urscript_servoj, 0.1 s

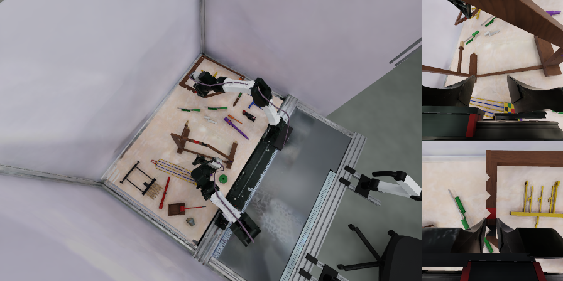R joints 6 125 100 -20 1 5, 562 -242 88, 69 8 -72, 3 -100 -8, 25. L joints -16 66 30 4 46 54, 277 122 139, 38 -85 -37, -87 -19 -46, 80. Camera 128 300 1298, 15 -24 -96, -84 -54 1
servoj([0.1052, 2.1801, 1.7391, -0.3560, 0.0149, 0.0901]) # right
rq_move(184) # right
servoj([-0.2832, 1.1432, 0.5169, 0.0729, 0.7951, 0.9388]) # left
rq_move(25) # left

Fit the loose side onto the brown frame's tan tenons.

servoj([0.0401, 1.9832, 1.6666, -0.4014, -0.2486, 0.1932]) # right
rq_move(255) # right
servoj([-0.2832, 1.1440, 0.5237, 0.0774, 0.8043, 0.9430]) # left
rq_move(27) # left
